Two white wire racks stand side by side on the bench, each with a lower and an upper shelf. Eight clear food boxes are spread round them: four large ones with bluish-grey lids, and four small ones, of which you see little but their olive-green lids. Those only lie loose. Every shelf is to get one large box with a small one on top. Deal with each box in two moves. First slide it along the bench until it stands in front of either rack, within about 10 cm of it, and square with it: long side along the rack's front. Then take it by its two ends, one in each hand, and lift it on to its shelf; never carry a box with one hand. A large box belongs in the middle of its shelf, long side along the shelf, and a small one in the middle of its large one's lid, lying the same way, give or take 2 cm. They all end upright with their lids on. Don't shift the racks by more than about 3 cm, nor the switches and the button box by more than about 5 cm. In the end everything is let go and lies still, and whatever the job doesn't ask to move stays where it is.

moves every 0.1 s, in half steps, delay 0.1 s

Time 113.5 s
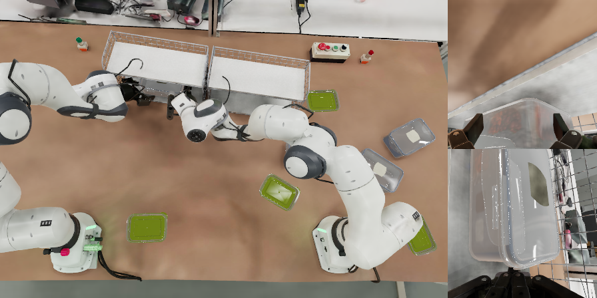C573 R468785411480550584512416553000e576700311 L429788408557567547436500577087e365656315

R513502488 L496500495
R519500489 L487500495
R515500476 L482498477
R507500461 L487494460
R496498428 L488492427e509458460
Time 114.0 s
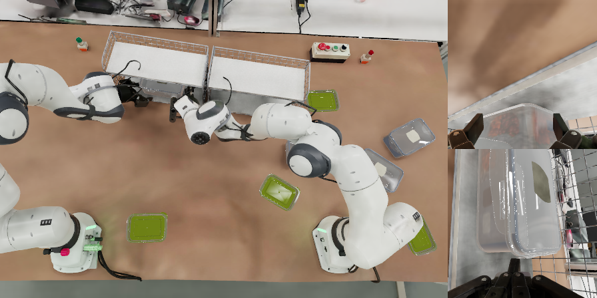C573 R470785406479551584512416554000e577694310 L426788403558567546437501578087e364654312

R494496411 L484490413e509452451
R495496412 L482492412
R497498427 L485494423
R501502462 L491496460
R503502486 L497496485
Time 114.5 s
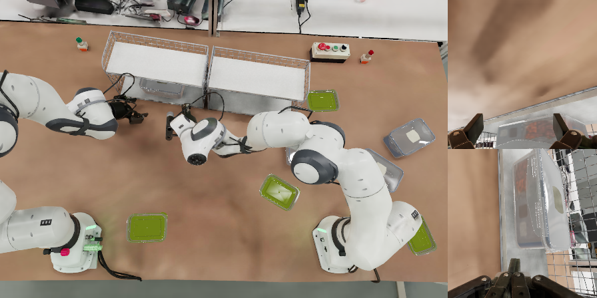C573 R468785386479550584512416553000e576685306 L422787384558567546437501578087e365646304

R504500502 L501496503
hold
hold
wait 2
R502498492495504509500 L500488487504510500500
R503496486493506519500 L503478472507520499500
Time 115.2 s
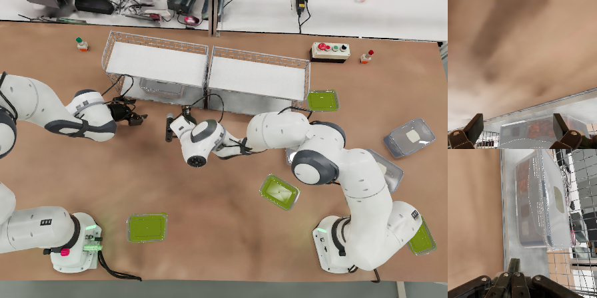C573 R468785386479551584515417554000e577683305 L423787384559567546439499579087e365643300

R505486469486512540516 L506454431513544500500
R507480456482516558516 L508440401517560502500
R508472444478518565534 L506436373512570506494
R510470440477518567525 L505440368510570512494
R508468437477518567539 L508452365505570521490
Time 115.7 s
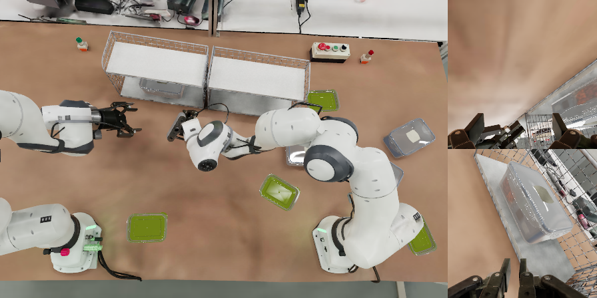C573 R468779375466552579559447561022e583674306 L425774359573565519488485598081e367634282

R509468435477518567533 L507458362502568526495
R509468430478518565530 L505468359497564537492
R509468430479516563520 L504472360497562541500
R506478445485512546511 L502480364500558549492
R505486464492508529500 L504484365503556551495
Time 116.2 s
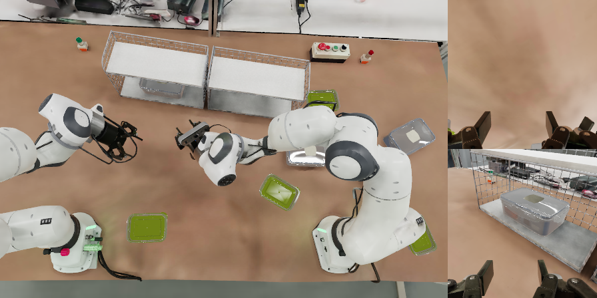C573 R470772357451544575584499555061e590665305 L427766324549585481550491586070e376630249

R500492487496504512500 L503490367510552555492
R500496496 L503494367515548555495
R503498504 L503500367525546553492
L505502368530544551495
L507510367541542543493
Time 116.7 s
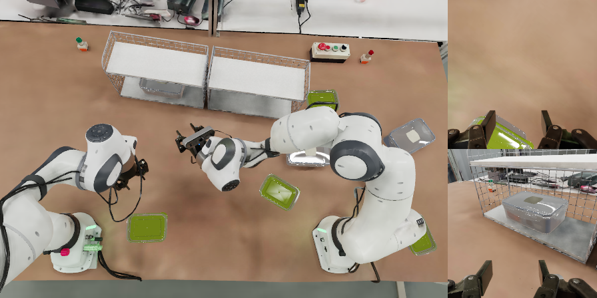C573 R470771356450543575584504553061e592664305 L429764289495599487583512554057e372641213

L509514368546544537500e389582392
L513522370552544522500e366584420
L516526371554544514500
L522536379551546501500
L526544379547546495500
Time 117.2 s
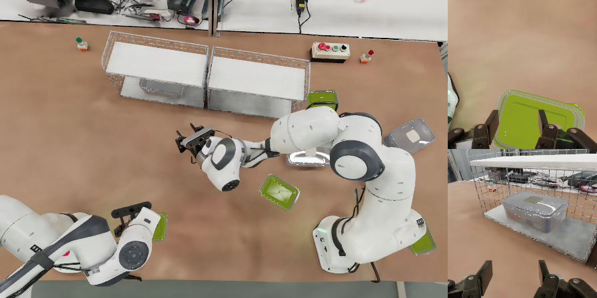C573 R470771356450543575584504553061e592664305 L433770255481591538597512520053e346661191

L526546401533532492500
L522544421522520493500
L517526462508506497500
L510512485
hold
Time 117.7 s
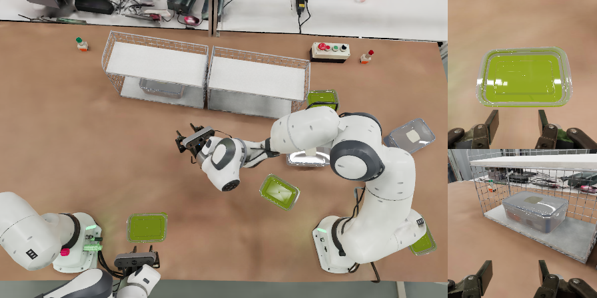C573 R470771356450543575584504553061e592664305 L437778238493583555600505504053e334671188

hold
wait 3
L500510500
L502520501499500497500
L504544500
L506560501499502497500
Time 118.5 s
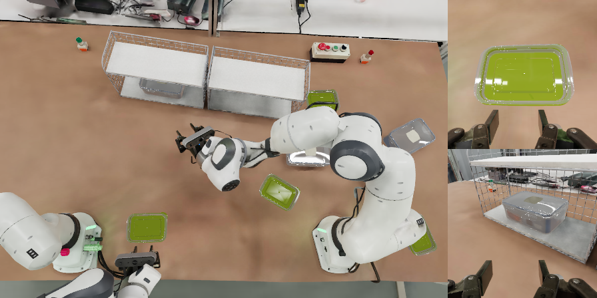C573 R470771356450543575584504553061e592664305 L437782238494583555600504504053e336672187

L503558511501502498495
L506546519501502498495
L501520537
L501508550499504502500
L499496569498502508500
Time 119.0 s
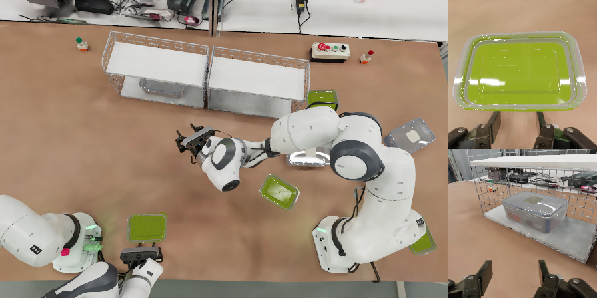C573 R470771356450543575584504553061e592664305 L437791245495583556600504503048e345674183

L499498573495500513500
L503496587490496515500
L506496595487496516500
L503496600484494514500
L505498599483494511500
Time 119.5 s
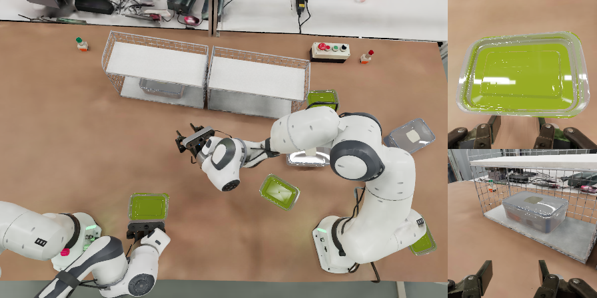C573 R470771356450543575584504553061e592664305 L437790267483586548598517505048e364669183

L505500599484496505500
L505502599485498499500e608480530
L504504598490502493500e593486534
L501504599496504491500
L501506599502506487500
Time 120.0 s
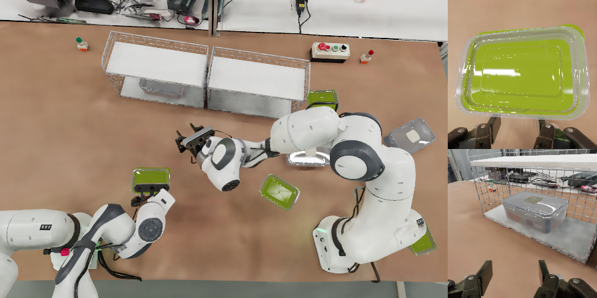C573 R470771356450543575584504553061e592664305 L437790293483590539598517505048e391664191

L503506600505506487500
L501506604509506487500
L502506602511506488500
L506504602510504489500
L505504601510504489500
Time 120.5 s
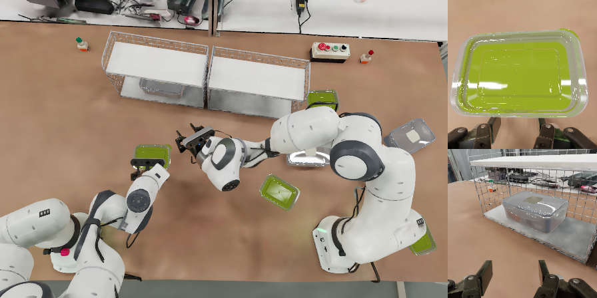C573 R470771356450543575584504553061e592663304 L437791319494588547600506502048e413662208

R508484502500502500500 L505504604511504492500
R519466503500504500500 L505504601511504492500e569530571
R547428501500510500500 L505502601507504495500e562560527
R567402496498514499500 L506502598506504496500
R579390477501514498500 L499500585505508498500
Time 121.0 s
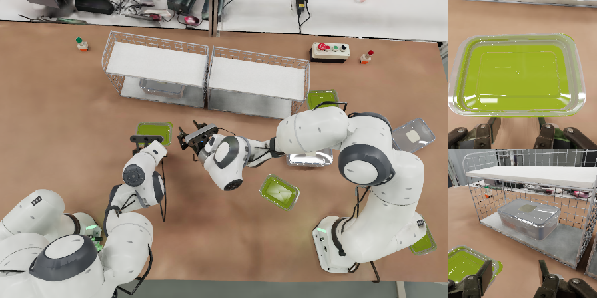C573 R477758357454542578587505548061e596655297 L438792345500585553600500499048e430667225

R578396461504512497500 L497498581503512499500
R550446442506504496500 L496496565501516498500
R519486436509498496500 L496498552500516500500
R462544465507494499500 L495498527503512499500e513530496
R422568498508494502500 L498498513503508499500e507522490
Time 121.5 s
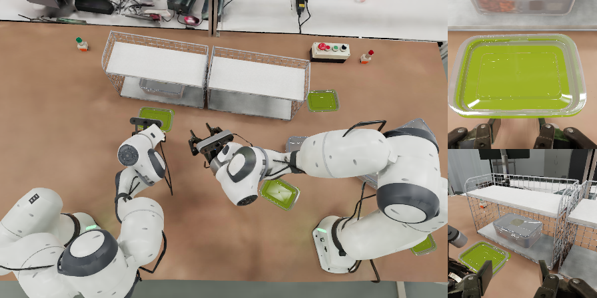C573 R485745344456537582588501547061e601645285 L436792360507584554599500488048e436676228

R396594532501494503500 L495488484501510498500
R400596550499494502500 L490476468499514497500
R410590553496492500500 L474440467499534488500
R417598548491492500500 L465418476500552482500
R434586538489494499500 L447418502507560470509
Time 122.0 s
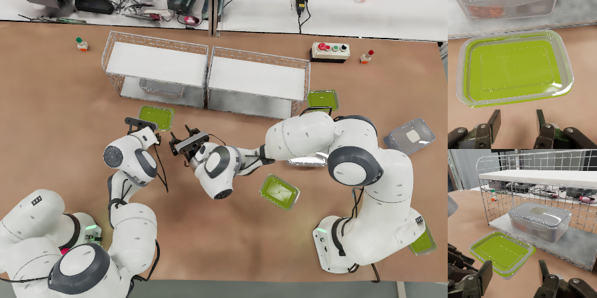C573 R461770354451539578585504552061e587666303 L433782355525583551593494464048e434675226

R444562530492494498500 L440440517511558465509
R471524512 L447472538532548463509
R491506504 L447494543546536463500
L461518532552522473500
L467522521548516480500
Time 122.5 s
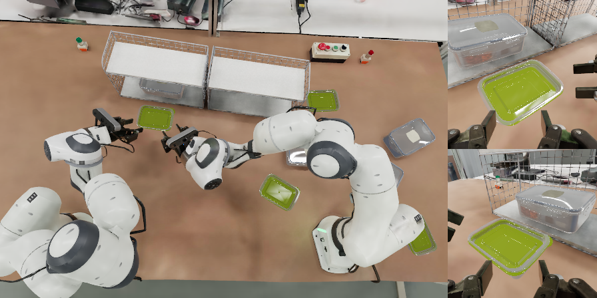C573 R454778358449542575584505554061e582678307 L420775361565554553569487428060e435669243

L481516515531508489500e493484611
L488512505514504494500e475460584
L499500506
L500500500
L500506496
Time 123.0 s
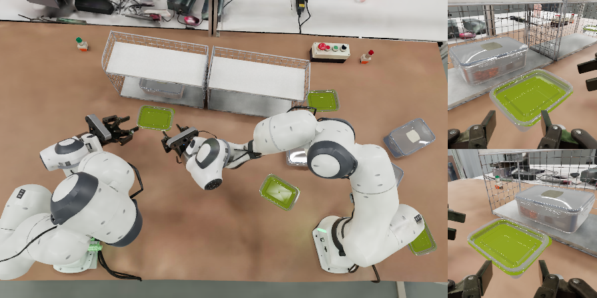C573 R455778358449542575584505554061e582678308 L418777364570542558565495424060e435667262

L502502496
hold
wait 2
R497510501 L500510500
R494520504 L504520502500498500500
R487544509 L509544505500496500500e478480552
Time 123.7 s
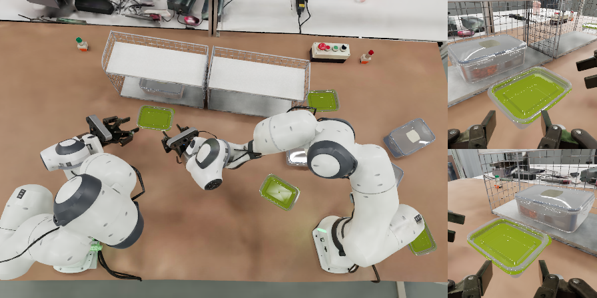C573 R455780358450543575584505554061e581680308 L418779363570542558565495425060e435668264

R479560514500496500500 L513562509e474482572
R474558516 L520554513502496501500
R469540518 L522542514
R465514516 L533526501e484484519
R466506510 L533510501e469464522
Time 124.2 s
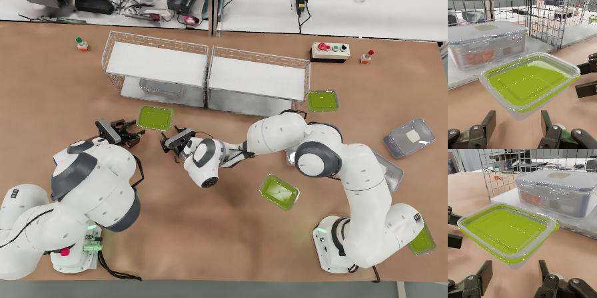C573 R449791361448543574583505555061e578690309 L424791364569543559567495426060e432666273

R474504507 L518496509
R481504506 L512498504
R487498503 L509502496e481482511
R491492500 L510494498e472472511
R493466501 L510466503
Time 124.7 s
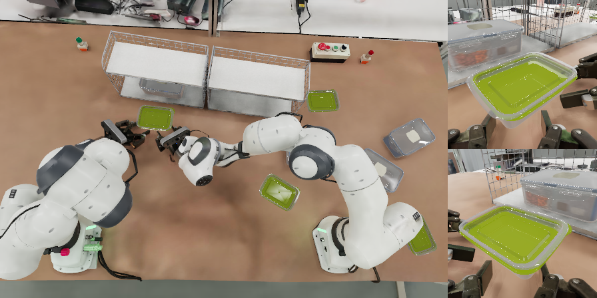C573 R446791363449543575584505555061e576693308 L426790365567543560568496427060e426659275

R492444503 L509446505
R495422504500502500500 L510426503500506500500
R496416507 L512418504498508499500
R495422506500502500500 L512422508498508499500
R495434504500502500500 L510432507498506499500
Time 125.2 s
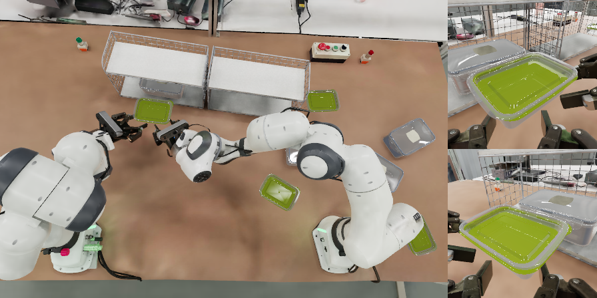C573 R445773365450542576585505553061e578685308 L426772368569542559567496426060e414647270

R496464500 L512460499
R495484497 L511480497e496494482
R495496497 L509496496e511506492
R495498497 L511498497
R495498497 L509498496
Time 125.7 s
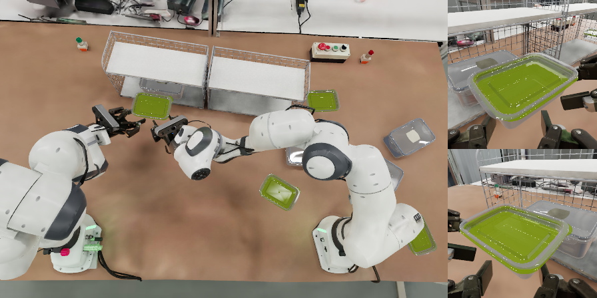C573 R446769366451543576585505552061e579681307 L426767369569543558566495425060e409641266

R495498497 L509498496
R495496497 L509498496
R495496497 L509498496
R495496497 L509498496
R495496497 L510498498
R495496497 L510498498
R495498497 L508498497
R495498497 L508498497
R495498497 L508498497
R495498497 L508498497
R496498512 L511498510
R497498523 L512498524501504498500
R500498556 L518500556
R503500578500500500500 L521502578500506500500
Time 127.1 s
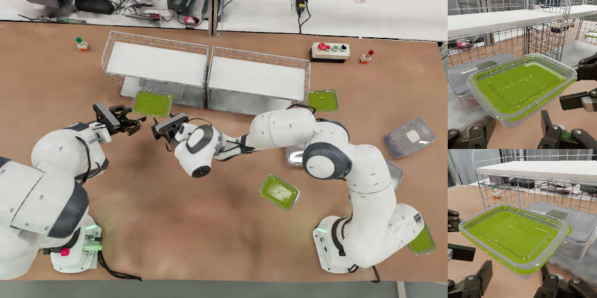C573 R447768371452543577586504551061e580683308 L428767374570542558565496424060e411644269

R505500592 L523504595497506501500
R504500589499502502500 L523504595497506501500
R499498585 L521504591e542556546
R500498583 L523504588e538556544
R500500570 L522508572
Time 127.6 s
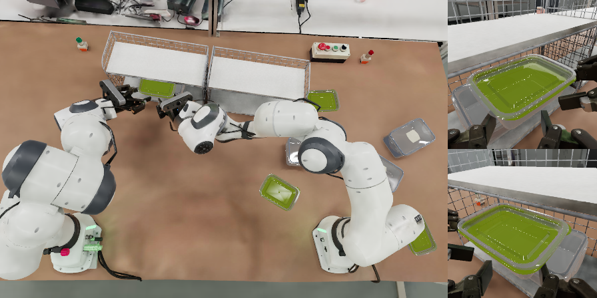C573 R450768395454543578587505549061e581691312 L431766398571542556564496423060e420655280

R500500558 L521506560
R493502535 L516508539
R493506523 L514514530
R492510507 L513516514
R489508499 L511514505
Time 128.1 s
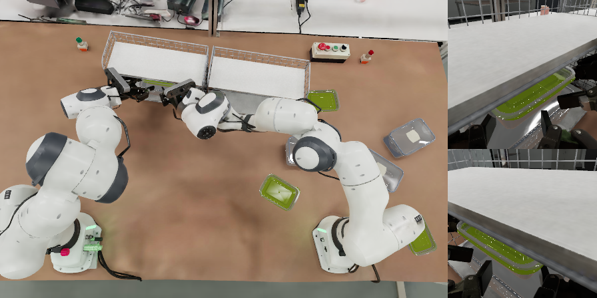C573 R452770406454543577587505549061e581699314 L433768408571543556564496423060e423662286

R493502492 L504508500
R499502493 L500506500
R509500491 L493502501
R517500489 L483502503
R514500478 L476502490
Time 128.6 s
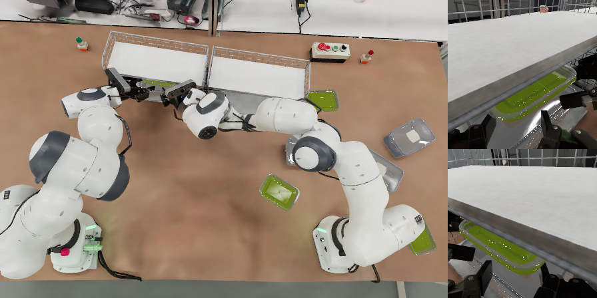C573 R453771404452543577586505551061e581697314 L433769408572542555563495422060e423662286

R509500469 L472502477
R497500440 L474500442e500482473
R493498422 L475496422e499472459
R491496412 L472496409
R492496415 L472494414
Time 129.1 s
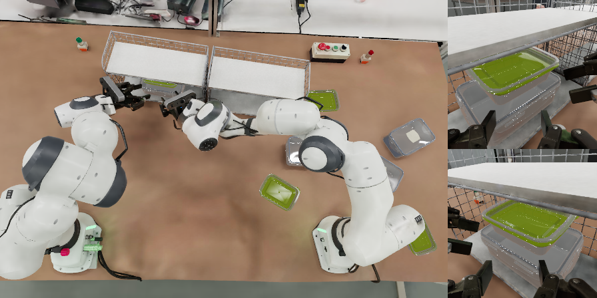C573 R451770388452543577586505551061e582689312 L428769393572543555562495422060e422658282

R499500445 L475494447
R503502472 L484496474
R505502498 L492500498
R504502500 L491502500
L490502502
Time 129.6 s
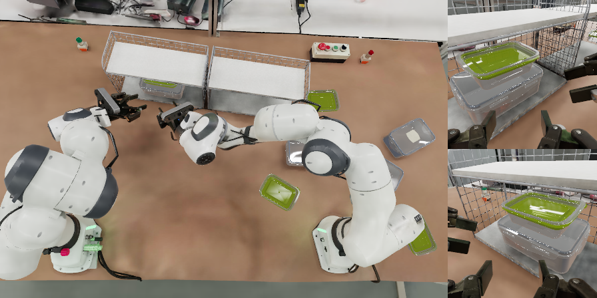C573 R451770380452542577586505550061e582684310 L426769385572542555562495422060e420653276

L490502502
R504502502 L492500503
R504502502 L491500504
L491500504
L491502504
L492502503
L492502503
L492502503
L492502503
L492502503
L492502503
L495500502
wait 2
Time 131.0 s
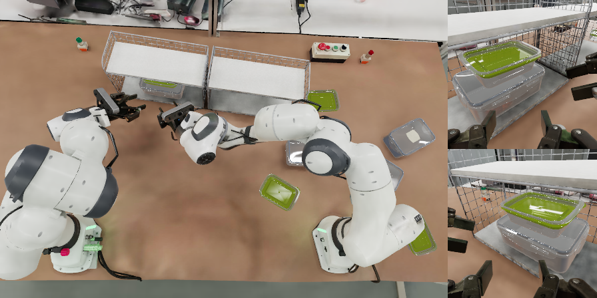C573 R451770381453543577586505550061e583681310 L425769386572542556563495422060e420654276

hold
R520496497501498489500 L498502495497510505495
R537492494501494480500 L499502488496516512495
R582482488499486463500 L498504474492532525472
R616478485499476450500 L499506462488542537476
R642480476495474444500 L496508451484550544460
R641480471493474447500 L495506453485550542463
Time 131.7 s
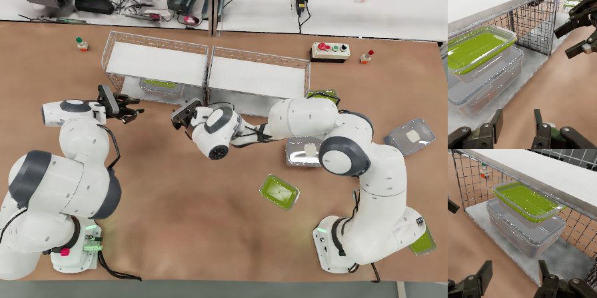C573 R473766378458558570574477563061e593667306 L425771378571563530537502407033e423655274

R637490464487478451500 L494508454486542536466
R638494467481480454500 L496504464488532528475
R638496467475482460500 L497502479495518515485
R633498464472484468500 L498500490496508507494
R579498473482490482500 L496500498
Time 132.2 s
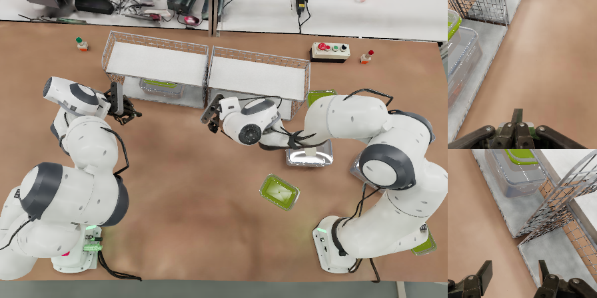C573 R509764370474581552550465579061e609647296 L425772370561579508512500401000e426657270

R576498474480490486500
R541502481487492491500
R582500476479490489500
R554498483486492493500
R582502472479490494500
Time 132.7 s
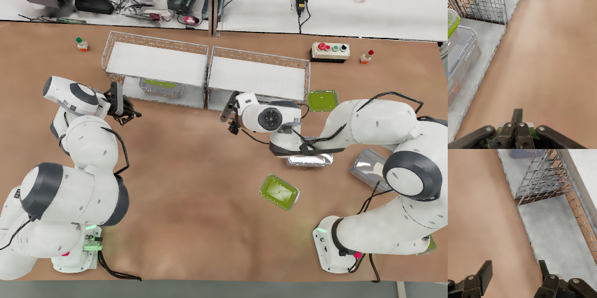C573 R527765365479590538542473587061e618641289 L424772370561579507512500401000e426657270

R591500468475488496500
R576500474479490496500
R568496476484490501500
R561498468482488504500
R567500478485490503500
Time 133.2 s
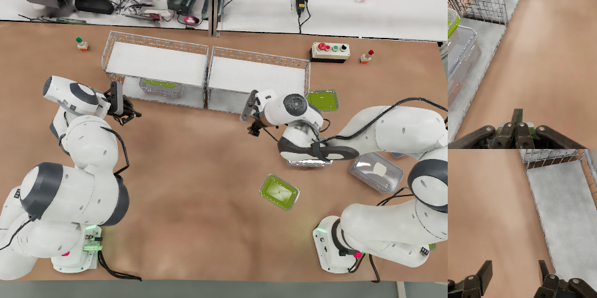C573 R546765358479596520535488593061e630637283 L424772370561579507512500401000e426657270

R569500484487490507500
R531498480491490504500
R570498477489488508500
R594500469489484512500
R626500459487482516500
